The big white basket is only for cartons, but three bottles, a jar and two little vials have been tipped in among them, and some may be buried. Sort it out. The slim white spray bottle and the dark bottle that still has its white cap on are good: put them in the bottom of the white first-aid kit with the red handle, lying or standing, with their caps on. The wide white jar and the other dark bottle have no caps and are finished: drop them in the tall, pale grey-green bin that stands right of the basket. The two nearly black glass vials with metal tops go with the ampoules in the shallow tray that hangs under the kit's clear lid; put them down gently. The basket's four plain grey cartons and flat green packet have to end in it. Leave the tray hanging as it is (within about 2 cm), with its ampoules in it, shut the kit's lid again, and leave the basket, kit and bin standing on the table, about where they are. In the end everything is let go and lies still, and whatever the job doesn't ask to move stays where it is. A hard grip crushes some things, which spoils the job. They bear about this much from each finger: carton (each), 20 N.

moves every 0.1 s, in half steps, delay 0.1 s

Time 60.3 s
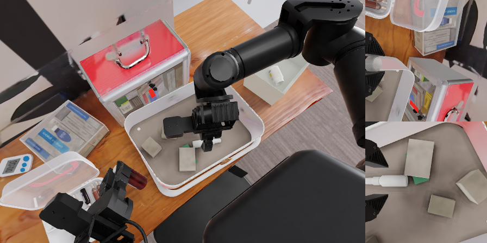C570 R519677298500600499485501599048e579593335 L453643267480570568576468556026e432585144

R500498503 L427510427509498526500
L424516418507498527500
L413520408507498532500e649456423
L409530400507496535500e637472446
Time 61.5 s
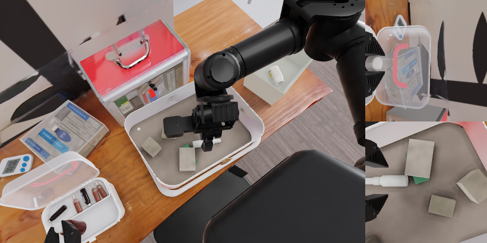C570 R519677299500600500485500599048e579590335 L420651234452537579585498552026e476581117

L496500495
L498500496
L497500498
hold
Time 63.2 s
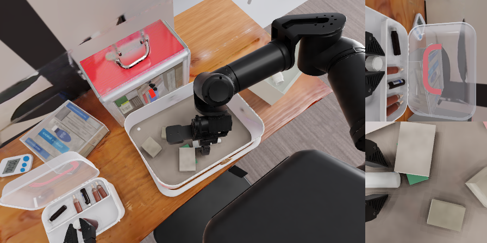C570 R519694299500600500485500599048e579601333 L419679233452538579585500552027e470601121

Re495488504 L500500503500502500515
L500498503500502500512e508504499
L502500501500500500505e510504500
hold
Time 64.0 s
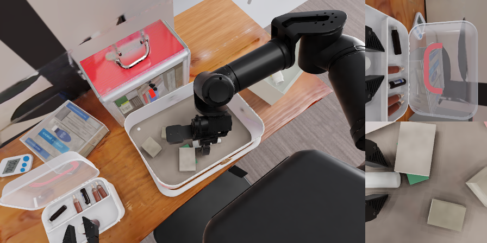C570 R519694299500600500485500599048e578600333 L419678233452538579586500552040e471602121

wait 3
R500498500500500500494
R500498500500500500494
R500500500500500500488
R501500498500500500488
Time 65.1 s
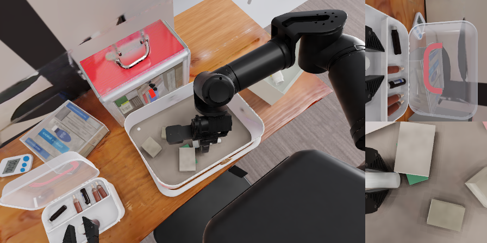C570 R519694299500600500485500599027e579599333 L419678233452538579586500552040e471602121

R502482501500500500488
R500464503500500500494
R499458509502470501494
R499462512502438501494
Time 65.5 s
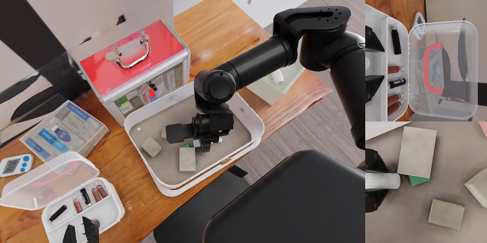C570 R520688299501600500469501595026e578597334 L419678233452538579586500552040e471602121

R496474509502440501504
R494484505500452503500e498484503
R498494499499462502500e503468507
R501492506502468501500
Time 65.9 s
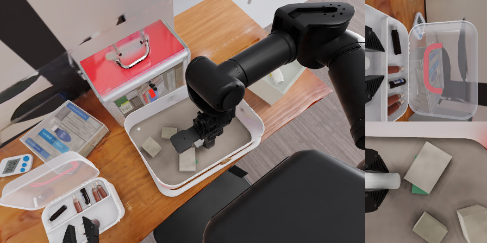C570 R519686300500600499440501580026e577592335 L419678233452538579586500552040e471602121

R503494507502466501500
R503494507502464501500
R507494507503458500500e501418508
R506494512503452500500e502414504
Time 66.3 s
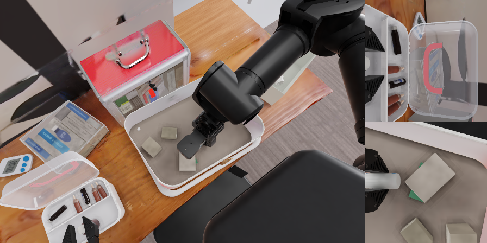C570 R519685300499600499422500563026e578582336 L419678233452538579586500552040e471602121

R510494517503436500500
R513496517503424500500
R516498522504422498500
R514500522504424498500
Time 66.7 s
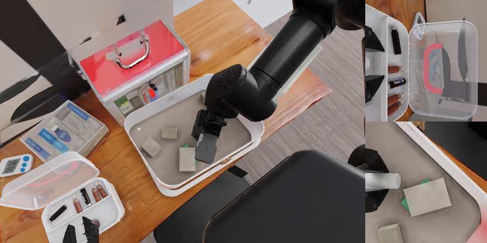C570 R519684301498600498401499513026e579567335 L419678233452538579586500552040e471602121

R511500525504424498500e507464493
R511500523504422498500e504476495
R506502522503424500500
R505500521503424500500
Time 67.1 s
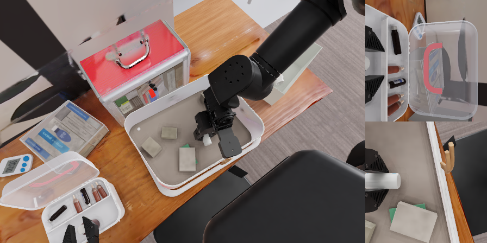C570 R521685304499600499414499449026e577559334 L419678233452538579586500552040e472601121

R500502520503422500500 L505490489
R500502520503422500500 L511478478
R502506518503422500500e466500495 L529454477497498490500
R500508517503422500500e468508497 L544436483494496481500
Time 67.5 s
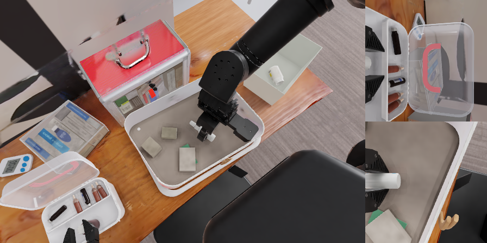C570 R522685307500600500451500413026e571556332 L422674230453540578585498553040e472595120

R497512510500422500500 L565438527488492462500
R497514510500422500500 L576450565484488444500
R500528507500438500500 L595452598485490445500
R499540504500452500500 L594462599485488452500
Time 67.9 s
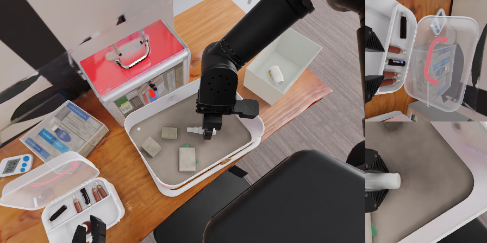C570 R522689310499600500503500400026e564558331 L436666238463565567573476564040e465585121

R503536500500476500500 L584470592491492461500
R501524498 L570478580492492470500
R500512500500500500515 L555486564491492474500
R499504502501500498515 L551488556494494478500
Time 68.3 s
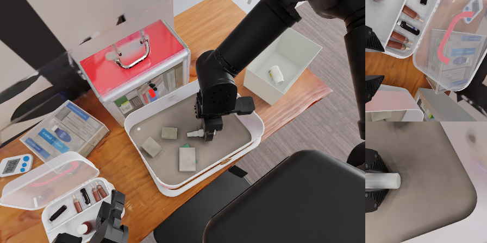C570 R523694309500600500514500401032e561561331 L452662255477579557558463573040e440593136

R498500503500500500512 L532494538495494486500
R499500502500500500505e505506504 L525498523497500490500e435486576
L517502514497498493500e447478573
L514500515497496493500
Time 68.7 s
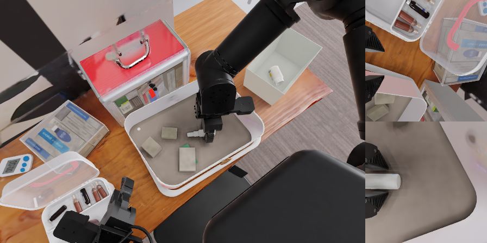C570 R522694309500600500514500401040e561561331 L456661261481581555553461576040e423591157

R499484502 L528502520495496489500
R499466502 L529500528494494488500e441464647
R499436502 L544500542490494483500e453470675
R500416503502502501500 L551500549488492479500
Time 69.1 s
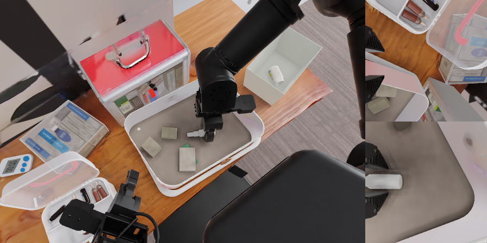C570 R523688309501600499513499401040e565556331 L462662265486586549545461581040e415588179

R515400521507514507500 L564496566490488476500
R530394537512524511500 L566496572490486473500
R550400553513530512500 L569496579488484472500e521548601
R559408565514532515500e661482485 L568494583488482472500
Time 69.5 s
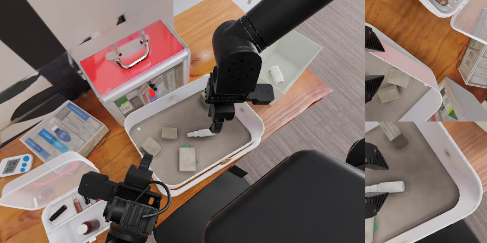C570 R529668316495600507498507400040e583547328 L475663278499593538529464589040e416592207

R571430573511530515500e670518482 L578504590485478467500
R574446578508526513500 L583512597481474462500
R581458583508524513500 L584528595472470460500
R580462587508522513500e637588461 L579542589465468460500
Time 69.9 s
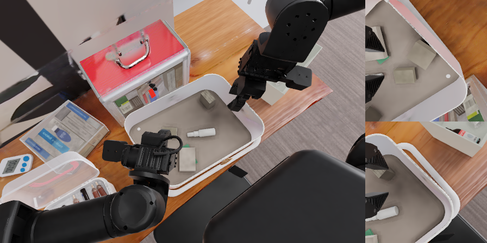C570 R546656332489598515479513403040e613552324 L492667295518596523505476597040e426606225

R568468576506520512500 L562550574463470466500e587586560
R554470569506518512500 L550556558461474472500e585574546
R529482538504510508500 L529540528477486484500
R503492512 L506512509494494495500
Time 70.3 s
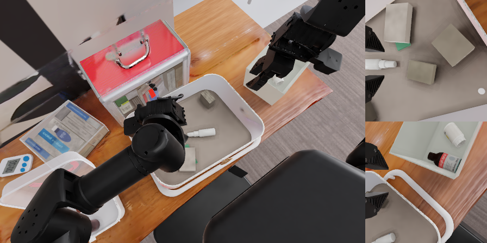C570 R557651345484597521467514407040e631566318 L502677307534594506486499599040e440619236

hold
hold
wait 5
L507534500500502497500
L514568501
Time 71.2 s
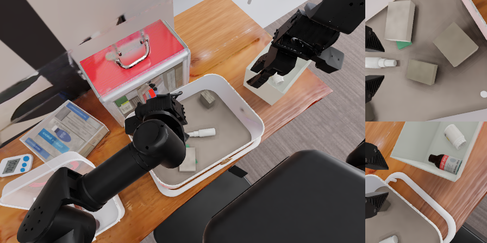C570 R557651345484597521467515407040e632568317 L503679307534594506486499599040e442621236

L515576496
L517566497
L510546500e524534488
L507532497e518528488
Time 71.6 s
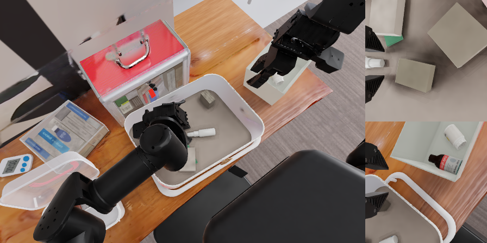C570 R557651345484597521467515407040e632568317 L505692307534594505486500599040e445626234

L507516497
hold
hold
hold
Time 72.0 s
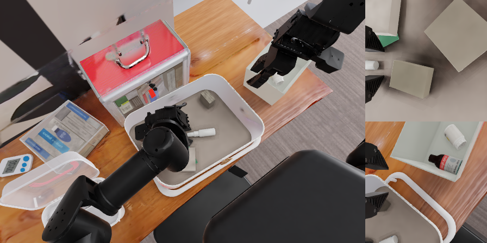C570 R557651345484597521467515407040e632568317 L506694307535594505486500599040e447629233

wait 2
L500498500500500500494
L500498500500500500494
L500498500500500500488
L500498500500500500488
L500500500500500500488
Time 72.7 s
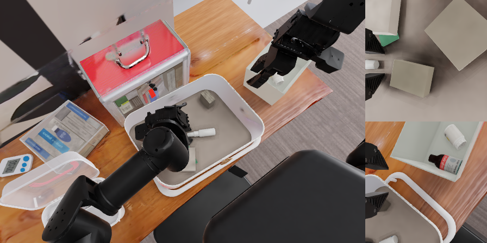C570 R557651345484597521467515407040e632568317 L506694307535594505486500599027e447629233

L500500500500500500488
L500500500500500500488
L500500500500500500488
L498482499500500500490
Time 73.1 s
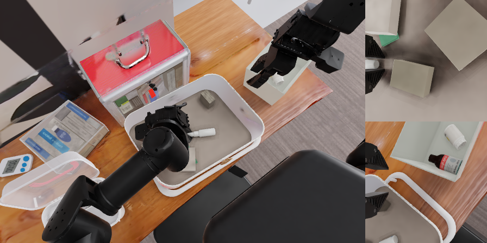C570 R557651345484597521467515407040e632568317 L506694307535594505486500599016e446628233

L497464498498500499492
L493434500501500498495
L488414499503500500495
L479398492526514511504
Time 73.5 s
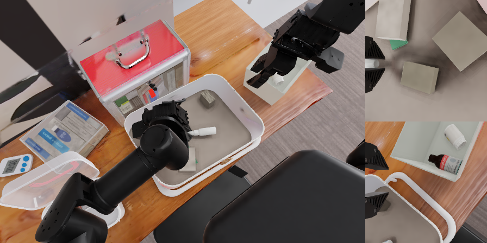C570 R557651345484597521467515407040e632568317 L504679306534594507488497599015e440623231

L468394482549526521500
L465408463556534528500
L463420456560538533500e414430428
L455438443554540541500e419416424
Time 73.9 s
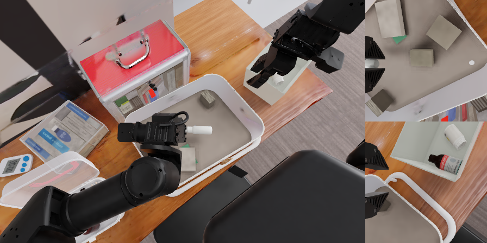C570 R557651345484597521467515407040e632568317 L497661302522590537511460591015e429614223

L442450434550536551500
L439472427540532551500
L438488421528528550500
L430496420518522550500
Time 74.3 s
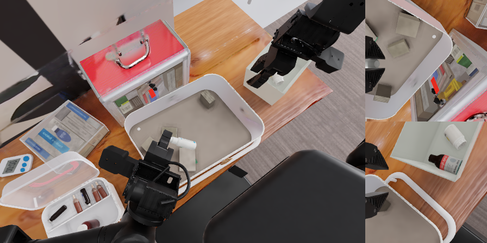C570 R557651345484597521467515407040e632568317 L484651290502577564549444566015e417600204

L425504416511518550500
L424504421506514543500
L426506425501512540500
L429502431499508536500
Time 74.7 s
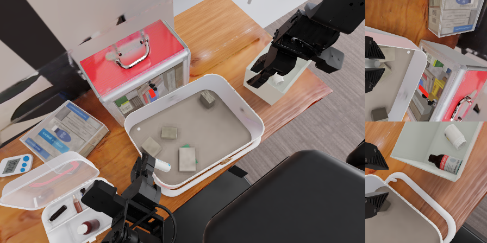C570 R557651345484597521467515407040e632568317 L469650275485569570574461554015e418593174

L432502434495504531500
L438500443497502528500
Re497496500 L462498470501498516500e558502416
L465500470501498513500
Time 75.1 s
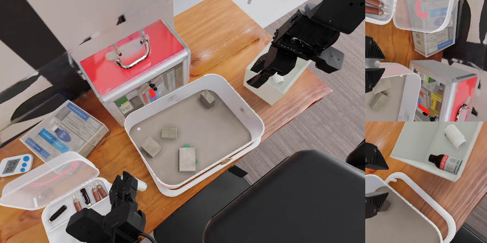C570 R558651344484597521467514407040e632568317 L457651264474567570581477553015e434591141

L452502453502502518500
L436504439502500524500
L427506427506498529500
L419510417508498530500e624430437
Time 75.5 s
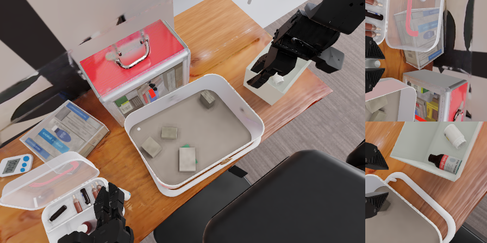C570 R557651345484597521467515407040e632567317 L446649254464556574586490549015e454587125

L420512413516494529500e601450462
L425508419525492533500
L460518446513492517500
L486518478
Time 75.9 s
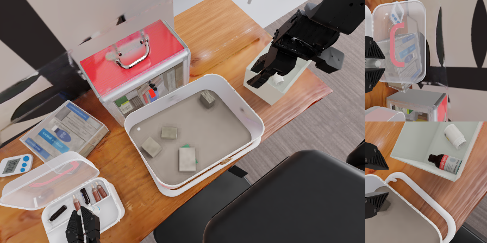C570 R557651345484597521467515407040e632567317 L432650240452538579585500552015e471581118

hold
hold
L498524499
L498548499
L500570500
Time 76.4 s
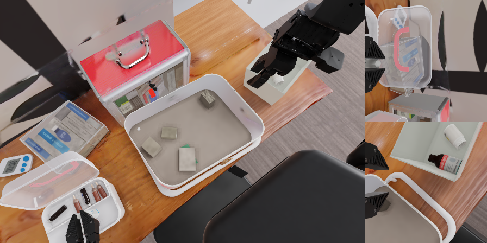C570 R557651345484597521467515407040e632567317 L432655240451538579585501552015e471586118

L500578500501500498500
L500576500
L500570500
L502562501
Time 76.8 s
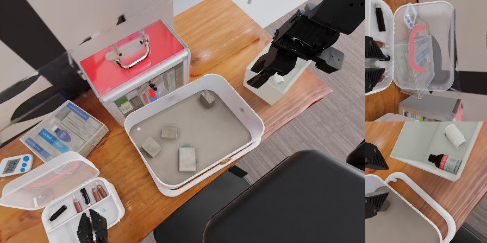C570 R557651345484597521467515407040e632567317 L432669240452538579585500552015e468597121

L500558500
L500542500
L500528500e515526503
L501512498501500498515e514514501
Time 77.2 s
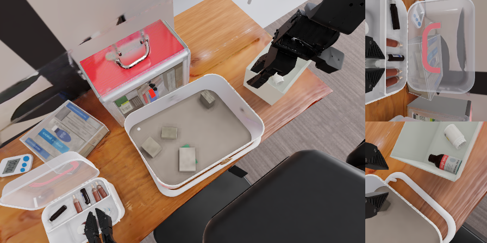C570 R557651345484597521467515407040e632567317 L432678241452537579585500552015e468604122

L500504497500500500515
L498502499500500500511
hold
hold
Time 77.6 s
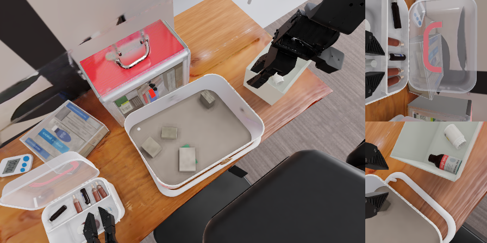C570 R557651345484597521467515407040e632567317 L432678241452537579586499552028e469604122

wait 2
L507486487
L514472478
L507452473490516510526
L497440473480530520526
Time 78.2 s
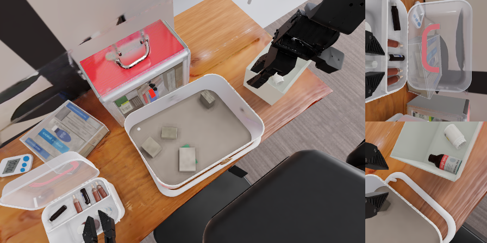C570 R557651345484597521467515407040e632567317 L433673237454538580587502549035e468596121

L477444494471546533519
L461458509464556540507
L449456520461558544500
L448456521463558545500
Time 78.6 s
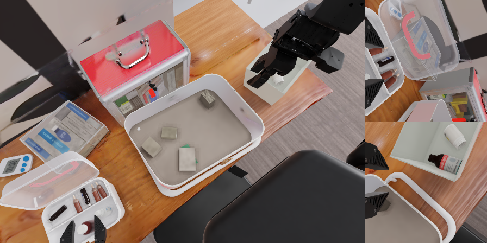C570 R557651345484597521467515407040e632567317 L427664237475550583594533508054e461579121

L446454523464558543500
L443456521464556543500
L439452523466556544500
L441450524466558544500
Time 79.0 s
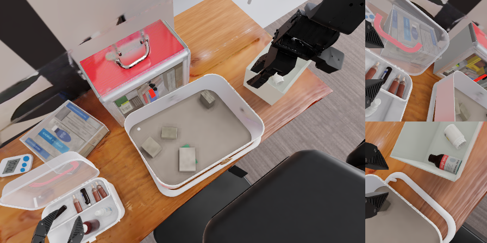C570 R557651345484597521467515407040e632567317 L418656241493567574573554458054e452574126

L437426536469550539500
L436402548475542534500
L435412566490522520500
L436432579500504507500
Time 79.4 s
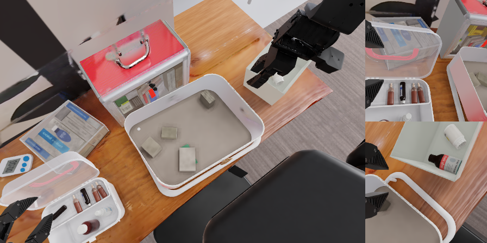C570 R557651345484597521467515407040e632567317 L406641249497579562543557430054e440576134

L440488573
L443528570
L465550551
L485552541
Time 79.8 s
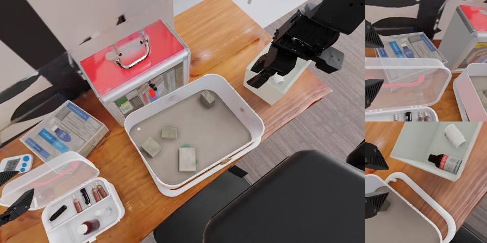C570 R557651345484597521467515407040e632567317 L396643263496578562543557430054e430580144

L508534506503500502500
L523518472508500503500
L532506449509500504500
L536500447510502507500
